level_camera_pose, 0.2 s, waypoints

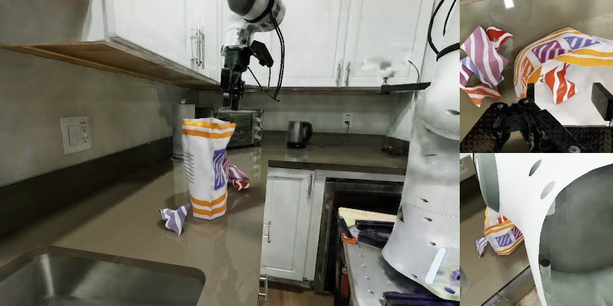R 3 4 715, -11 98 -14, -38 -17 -91, 63. Camera 309, 0 21 98, 100 -2 0
R501501429489598486462483409063

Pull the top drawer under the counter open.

R512503429490597479453477415056
